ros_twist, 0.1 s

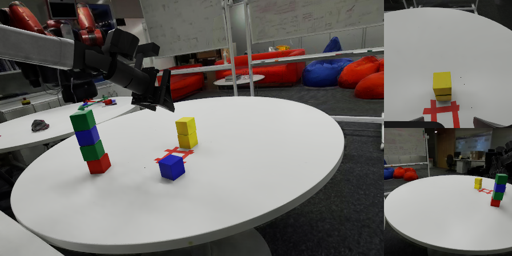R 539 -108 172, 84 -4 -54, -5 -100 -1, 74. Camera 45 -583 328, 75 57 -32, 55 -82 -16

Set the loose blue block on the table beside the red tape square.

twist: {linear: {x: -0.126, y: -0.034, z: -0.035}, angular: {x: 0.03, y: 0.15, z: -0.05}}
gripper: {position: 0.074}
